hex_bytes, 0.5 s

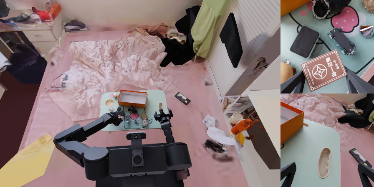R 174 1203 606, -8 34 94, 94 -29 18, 99. L -187 1237 545, 38 85 36, 76 -7 -64, 61. Camera 1304, -1 84 54, 100 1 0

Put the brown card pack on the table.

8008008008008008000286D87F59157FE81B80C753
